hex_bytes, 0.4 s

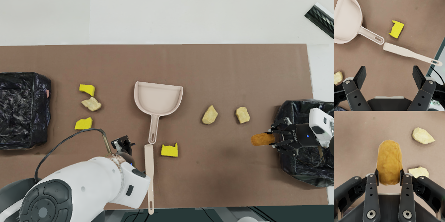R 402 694 -2, -53 85 -9, -17 0 99, 37. L -76 581 -62, 19 98 8, 36 0 -93, 87. Camera 866, 3 99 15, 100 -3 0

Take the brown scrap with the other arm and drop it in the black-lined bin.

5A777568B7DA7C285DFFF800800800800800800000
